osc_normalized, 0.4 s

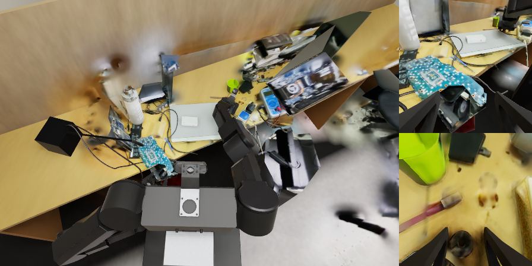R 683 -219 14, 60 -39 -70, -54 -84 1, 44. L 209 156 100, 94 -23 -26, -24 -97 0, 67. Camera -149 -18 1205, 47 -1 -88, 2 -100 2

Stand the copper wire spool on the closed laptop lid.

[0.003, 0.001, 0.004, 0.001, 0.006, -0.004, 0.72, 0.000, 0.000, 0.000, 0.000, 0.000, 0.000, -0.35]
